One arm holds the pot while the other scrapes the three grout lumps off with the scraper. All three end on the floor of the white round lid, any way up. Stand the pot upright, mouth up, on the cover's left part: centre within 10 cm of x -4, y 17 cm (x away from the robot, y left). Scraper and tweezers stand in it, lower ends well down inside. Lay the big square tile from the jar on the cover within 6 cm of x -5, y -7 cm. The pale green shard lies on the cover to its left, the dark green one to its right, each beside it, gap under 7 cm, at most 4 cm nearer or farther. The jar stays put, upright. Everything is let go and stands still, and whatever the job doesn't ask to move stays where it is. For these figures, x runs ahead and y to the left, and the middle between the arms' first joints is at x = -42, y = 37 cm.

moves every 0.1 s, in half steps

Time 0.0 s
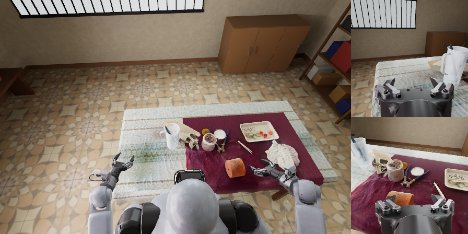C551 R613745363465558574591502542090e619715224 L420746382522529593597496478090e417752226

R508502516500494494500
R516502530497490486500
R532504561494478472500e582426574
R545506585494470462500e601408607
R560510606490464452500
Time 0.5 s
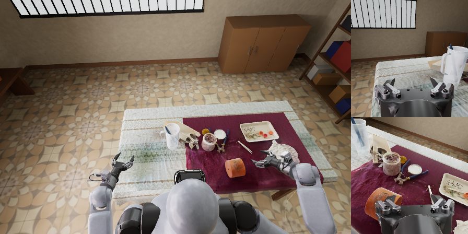C551 R618745375465566567582487556090e632704236 L420746382522529593597496478090e417752226

R564510612490462450500
R565504621492462450500
R568506617492462450500
R562514613490462450490
R560522608486464452490
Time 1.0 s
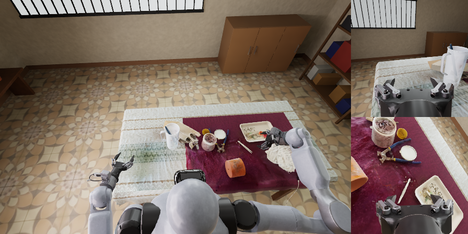C551 R635750406482586547539462584085e646693281 L420746382522529593597496478090e417752226

R554534597482466453483
R551542590478466455488
R549552584476466454484
R549556584475466452489
R550558580473468452484
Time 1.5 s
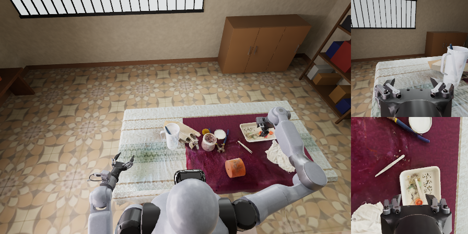C551 R647761429511595528492473596062e639691318 L420746382522529593597496478090e417752226

R551558577473468452489
R547554572476470454491
R546548566479472457500e420496605
R535536547484480470500e437494575
R532520528490490478500
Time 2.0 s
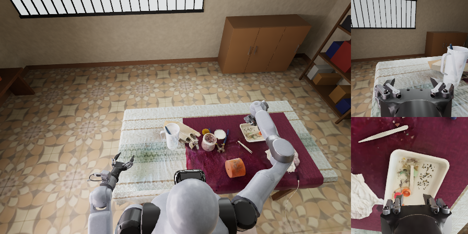C551 R656773446538591517463498593051e622691344 L420746382522529593597496478090e417752226

R524506512496496489500
R508504503
R504500499
hold
hold
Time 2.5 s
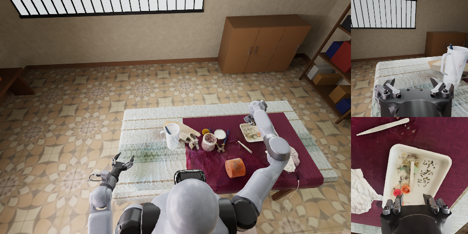C551 R658773447541590516462500592051e620691346 L420746382522529593597496478090e417752226

hold
hold
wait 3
R500510500500502500486
R497520499500502500486
R493544498500502500477
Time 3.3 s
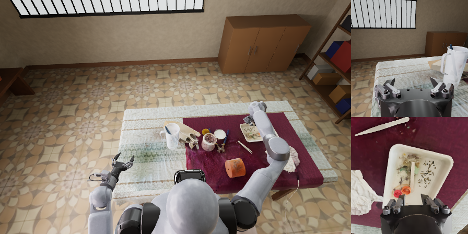C551 R658776446541590516463500593037e620692347 L420746382522529593597496478090e417752226

R490562497500504500484
R490570495498504501490
R492566495
R496548495e485508512
R497536497e487502511
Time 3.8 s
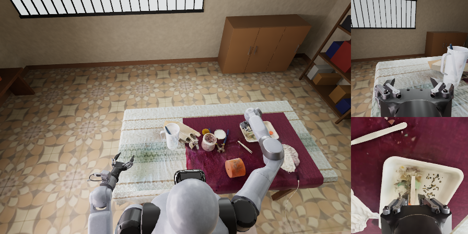C551 R656791446541590515465500594025e617697349 L420746382522529593597496478090e417752226

R502516499
R500510500
R500506500500502500484
R498504501500502500484
R496502501500500500489
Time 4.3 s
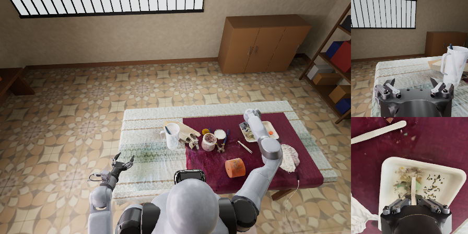C551 R656792446542590515465500594011e616698350 L420746382522529593597496478090e417752226

hold
R497494499
R497486499
R500466500
R500448500e503464497
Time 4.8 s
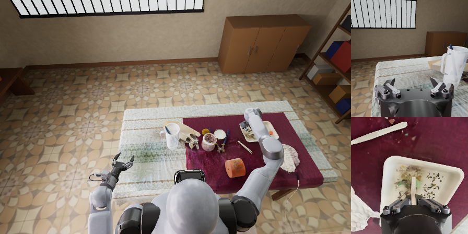C551 R656788445541590515465500594010e617696349 L420746382522529593597496478090e417752226

R499448503e503464497
R501456502
R500478500
R500492500
hold
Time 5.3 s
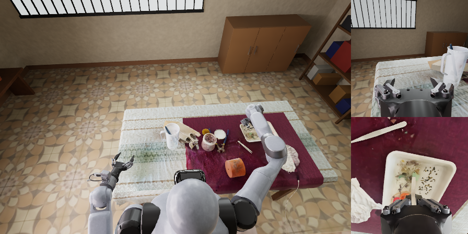C551 R656782446542590515465500594010e618691348 L420746382522529593597496478090e417752226

hold
R497484497 L515496501505504507500
R494468496500496500500 L530490501511508511500
R478452493505480496500 L569482502519518523500e475464480
R463444486508466493500 L593476503525526533500e466460485
R433452476512448491500 L617476503530532540500
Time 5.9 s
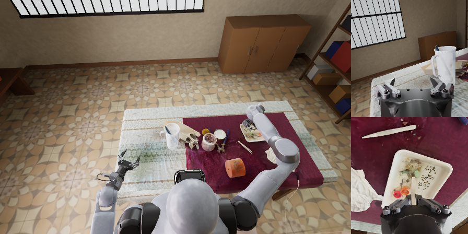C551 R652771443542587526450499587010e627685337 L434741383530518594592522466090e412747224

R413458473514434491500 L623472502535534542500
R403468464513430489500 L625470504535534542500
R404466466515430488500 L624468504536532544500
R403468464515430490500 L622474507538532543483
R409466462515432490500 L621484508539532541483
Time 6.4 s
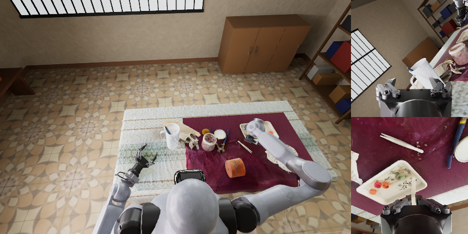C551 R632762436526577559409499542010e642685310 L465734384552504586562568460081e402746234

R409466462515434488500 L612500513542530537474
R410464461515434488500 L606512515544530537483
R412466461515432488500 L605522518544530537476
R417468463515434488500 L604524520546528536484
R418476465514436486500 L602524521546528536477
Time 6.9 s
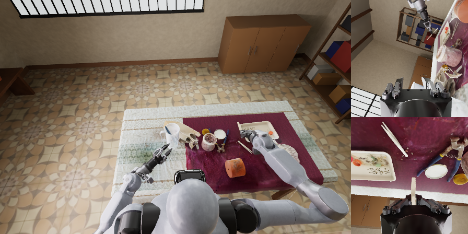C551 R610754427492566574402510481010e646693287 L492737388573494568523596484045e398754256

R420482464513436484500 L604522520543528535484
R420492464513436482500 L605520522544528537484
R424500465513436482500 L607522523546530536492
R424504463512436481500 L613526528541532536492
R429504465512436481500 L618534530538534537495e519500651
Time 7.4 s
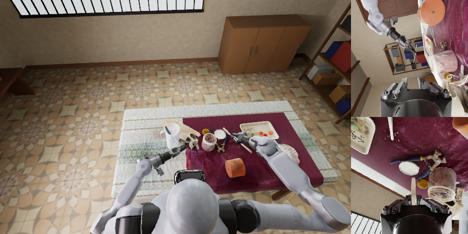C551 R589753417459562567433529432010e646696281 L520744392590500544490597521025e404763284

R427504466512436481500 L614532529535534536495e514480655
R428504468512438481500 L605536528532532535500
R425504466512436481500 L579524521523524526500
R428504468512436481500 L555514515515516516500e504464584
R435504471511442483500 L525508510507508508500e480458555
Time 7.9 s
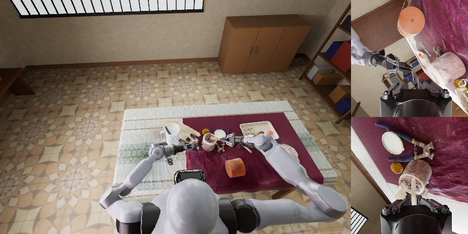C551 R569754407437565542488545412010e646692290 L540750397596513525476586545022e408758312

R438502472511444483500 L506508504
R457502482508460486500 L498506501
R470500490505474492500 Le479474512
R488500496503488497500 Le479474512
hold
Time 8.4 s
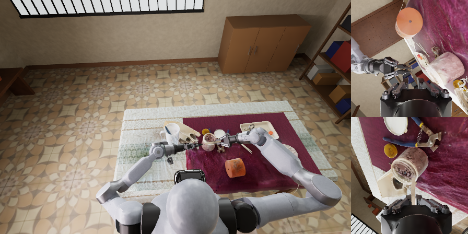C551 R560755403433569528515550415010e645688299 L540751397596514525475585546022e404753316

hold
hold
hold
hold
hold
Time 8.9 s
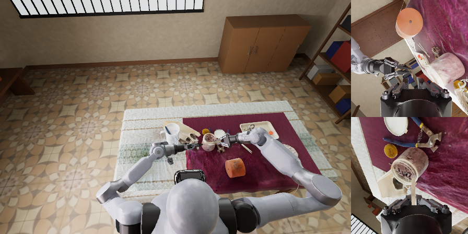C551 R560755403433569528515550415010e645688299 L541751397596514524476585546022e404752316

hold
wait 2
L508500503
L517500506499502503500
L538502509e515484539
L551504511499504503500e521482550
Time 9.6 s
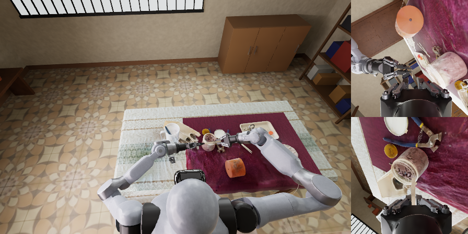C551 R560755404433569528515550415010e645688299 L545751399596515524475586545022e406751320

L554510507500504504500
L551510511
L537508507
L526506505e511488524
L514502503500500500478e497480520
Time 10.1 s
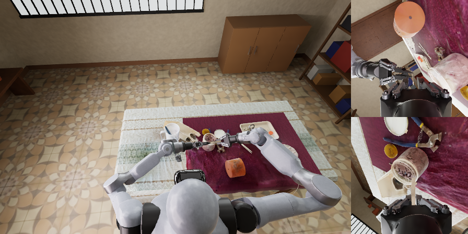C551 R560755404433569528515550415010e645688299 L554753401596516523475585545017e412750327

L506502500500502500478
L500504500500500500487
hold
hold
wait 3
R502500499500502500516
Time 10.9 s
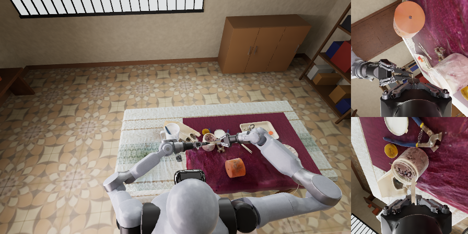C551 R560755404433569528515550415010e645688299 L555753401596516522475585546002e411748328

R502500499500502500516
R502488499500500500512
R503476497 Le493486509
R516464492495504508500 Le492482512
R528458485489508517500
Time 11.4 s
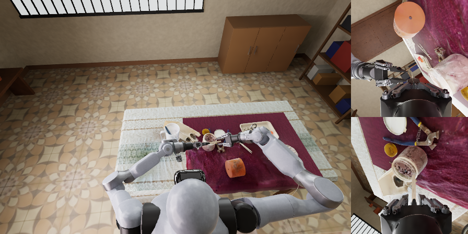C551 R562750402431567527512547413025e645689296 L555753401596516522475585546002e410747329

R546474476480516527500 L493492503495498504498
R555486470471520537500 L485486506489494506499
R566504464465524543500 L468466512478486510499
R569512463464526546500 L457456512469482514499
R572518460462526547500 L453442511469482514499
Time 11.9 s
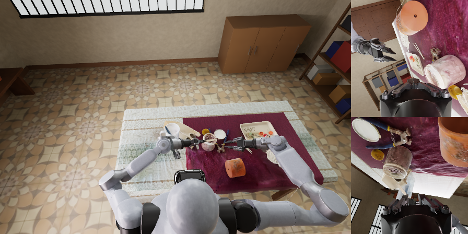C551 R576747393415545526482520404025e646694285 L548748403591530527463590524002e407743330

R570518458461526545500 L454444513470480516499e475448524
R570518460461526545500 L466458511477484513499e483454522
R570516458462526547500 L477468507486490508499
R570518458461526545500 L488490502493496503499
R570518458460524545500 L494496502
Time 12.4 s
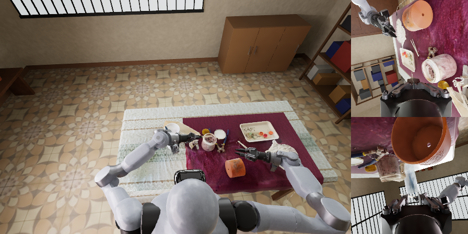C551 R591749384408520534463480409025e646695277 L541740405586541531455589507002e404736333

R562520461460524545500
R557526465459524544500
R544532470456524542505
R534536476454522541505
R526536477453520539505
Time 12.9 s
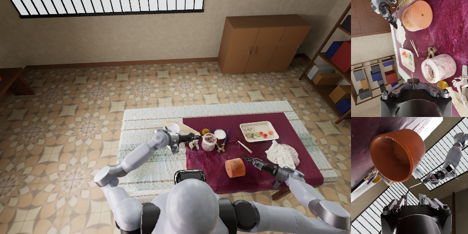C551 R604755376414498552464430438029e646694275 L541741405586541530455589507002e403736333

R523536481453520539500
R521536483454522541500
R521538481454522541500
R519536482457518538500
R515532484460516535500e496506467
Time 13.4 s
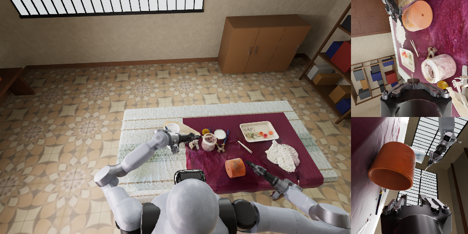C551 R610762373426493567484405474031e646693273 L541741405586541530455589507002e403735333

R510522488471512524500e495508464
R508510493483510517500
R502502499493504509500
R499502496
hold
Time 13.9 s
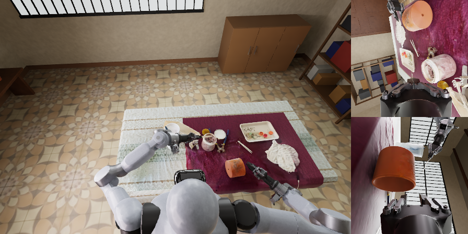C551 R612766372431495573496401489031e645694269 L541741405586541530455589507002e403735333

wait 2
R489502498
R480504497503502503500
R464506495505502507500
R450506491505502507500
R457502493505500507500e499514498
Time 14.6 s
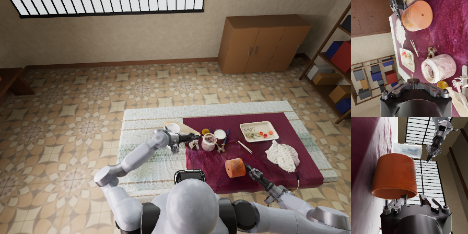C551 R604767370433490573499401486031e646695271 L541741405586541530455589507002e403735333

R470500494504500505500e498518490
R487500501503500501469
R494500500501500502469
R498500501500500500480
R499512496497500497491e496508484
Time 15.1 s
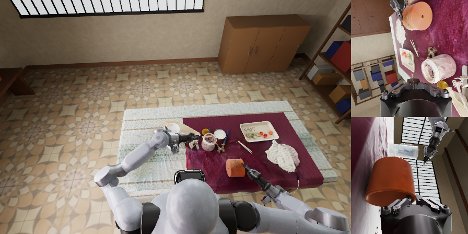C551 R602765371433486573501402483010e645697270 L541741405586541530455589507002e403735333

R498512494497500497491e496508484
R499512496497500499491
R499504496
R499494496
R500478494e488504445
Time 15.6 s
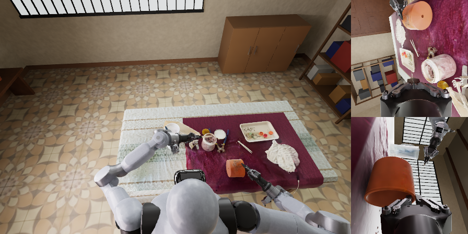C551 R602765370433488573501401484010e645697267 L541741405586541530455589507002e403735333

R501462497e485504437
R501454504
R498454507
R498472505
R500482504
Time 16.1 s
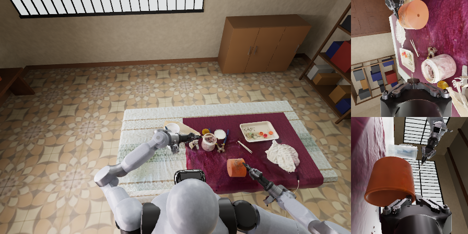C551 R602760369433490573500401486009e642697257 L541741405586541530455589507002e403735333

R500486504
R500486504
R500486504
R500486504
R499490503
R501494502
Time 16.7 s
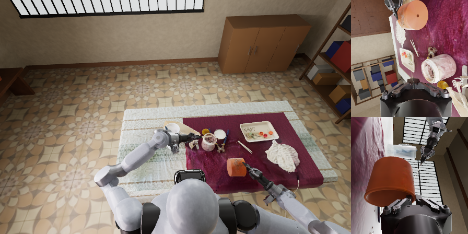C551 R602759370433489573500401485009e642697257 L541741405586541530455589507002e403735333

R501494502
hold
hold
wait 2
R499494509502500493492
R500486517502500484492
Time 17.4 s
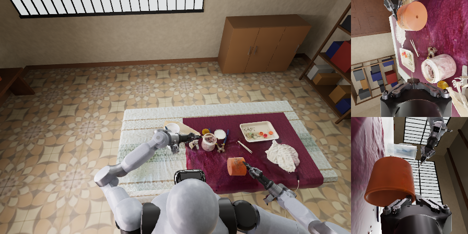C551 R602758371433490573497401484009e642697256 L541741405586541530455589507002e403735333

R501468536507498467491
R500456551511498455492
R498450563517498449492
R495456566519498443492
R493474565518498442492
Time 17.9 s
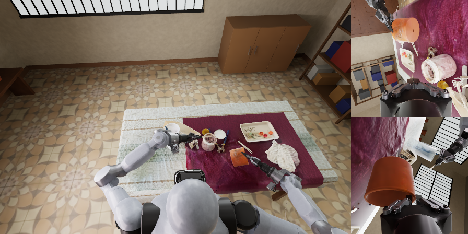C551 R602751385432513573456414474009e640696252 L541741405586541530455589507002e403735333

R490486564517498442492
R486500563517498442492
R484502566518498440492
R482506565516498440492
R482502565517496442492
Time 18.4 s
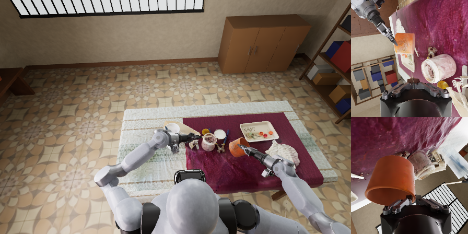C551 R599753400445538575419453465009e643696258 L541741405586541530455589507002e404735334

R482504565517496442492 L508504510501500502499
R483506568517498442492 L516508520502502506499
R480510570517498442492 L534518538504504509499
R474512572517496442492 L545526556504506511499
R473520575517496442492 L553536567506506515499
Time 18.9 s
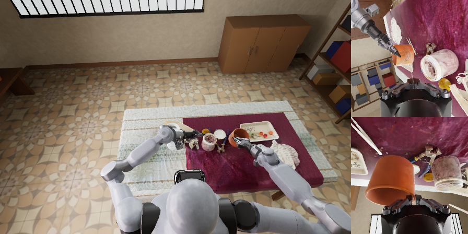C551 R596757418468551580408506460008e646694275 L548745413584546529449585511002e412734341

R473526575517496442492 L555540577506504515499
R472532573515498443492 L558542574506506515499
R474534572515498443492 L554546574506506515499
R478534560512498453492 L550546564504504511499
R488534547510498464492 L549548554502502510499
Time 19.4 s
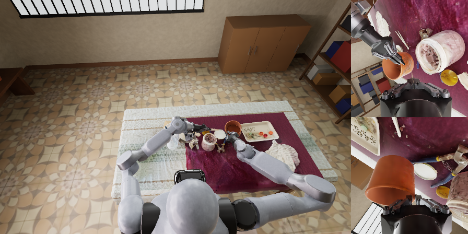C551 R589765434489551585421548461008e645692300 L561753429580553528441579518002e430730352

R499526530507500478492 L540548536500500506499e545468528
R504520516503500490492 L535542523e532468522
R507508508 L518536514
R507498506 L515524507
R505494507 L510510503
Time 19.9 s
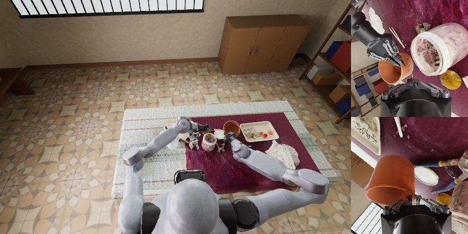C551 R589770437493551586426555461008e643692307 L568762434579555528439577519002e438725357

R505494507 L504504500e504488505
R504494505 L504502499e501488504
R501496502
hold
hold
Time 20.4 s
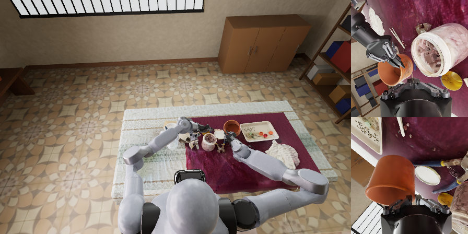C551 R589769437494550586426556462008e643692307 L569763434579555528439577519002e438724357

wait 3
L502490499501502502499
L505478496501504502499
L507470497501506502499
L509470495e501460515
L512480498e503460514
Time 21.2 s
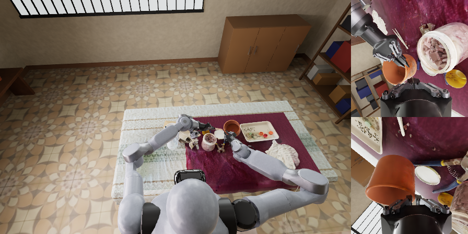C551 R589769437494550586427556462008e643692307 L570758434579556525439577520002e438719359

L511492500
L517500500
L525500499
L523506500
L519512504e516480509
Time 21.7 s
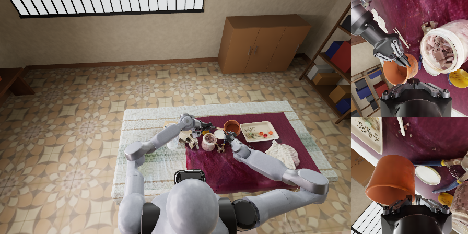C551 R589769437494550587427556462008e643692307 L573758434578556526439576520002e441717360

L510516505e512480508
L504520505
L497528503
L492530501
L491530504
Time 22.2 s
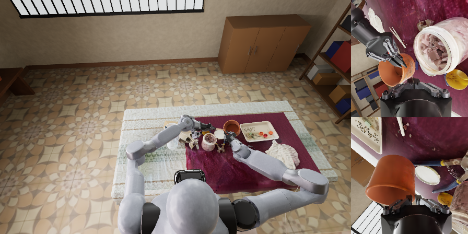C551 R589769437494550586427556462008e643692307 L572763436579556526439576521002e442715361

L489526506e499492503
L491520505e500486504
L493514505
L497504503
hold
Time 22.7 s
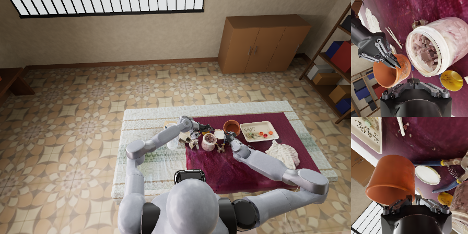C551 R589769437494550587427556462008e643692307 L571767437579556525439576521002e441714361

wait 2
L499492496
L497482493
L496464484500502500498
L497450480
L497454482
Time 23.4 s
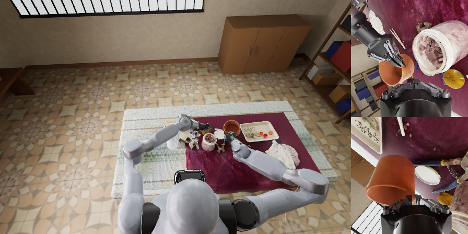C551 R589769437494550586427556462008e643692307 L570760435579556525439576521002e438712361

L499468485e488472502
L505484492e500476504
L509492496
L520496497
L526498496
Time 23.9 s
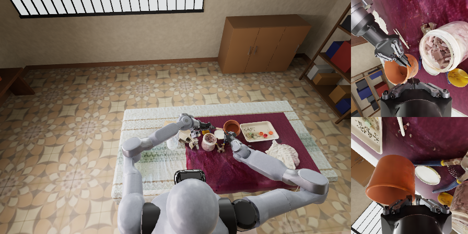C551 R589769437494550586427556462008e643692307 L571757434579556525439576521002e438708362

L519500499
L513502499
L510502498
L509500496
L507498495
